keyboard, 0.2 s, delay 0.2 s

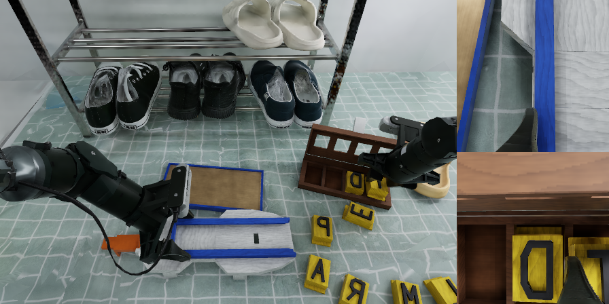R 326 479 378, 3 93 37, 95 9 -30, 35. L -80 468 243, 55 83 0, 1 0 -100, 74. Camera 527, 0 72 69, 100 0 0

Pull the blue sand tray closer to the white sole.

R> d1 f1 w4 i1 l1 x35 L> x23
